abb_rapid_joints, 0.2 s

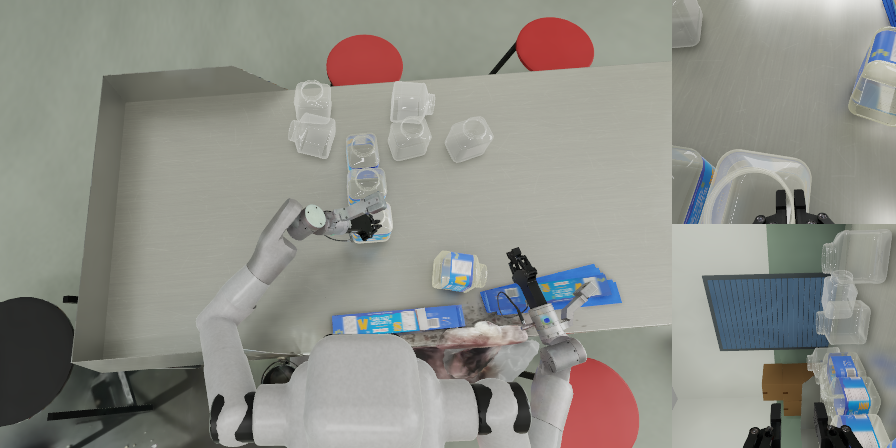R joints -43 17 42 -111 125 46 7, 328 -411 227, 96 27 0, 0 1 -100, 27. L joints -42 21 46 -92 -13 51 -49, 449 -75 155, 18 -72 -67, -97 -24 0, 6. Camera 80 37 1279, 32 0 -95, -4 -100 -1
T_ROB_R: MoveAbsJ [-43.4,17.0,42.2,-111.2,125.0,46.0,6.8], vmax, fine, tool0;
T_ROB_R: g_MoveTo 26.8;
T_ROB_L: MoveAbsJ [-42.2,21.1,46.4,-92.3,-12.9,50.9,-48.7], vmax, fine, tool0;
T_ROB_L: g_MoveTo 6.3;

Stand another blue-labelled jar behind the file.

T_ROB_R: g_MoveTo 28.3;
T_ROB_L: MoveAbsJ [-43.2,19.8,47.3,-87.1,-12.4,47.3,-49.3], vmax, fine, tool0;
T_ROB_L: g_MoveTo 0.0;
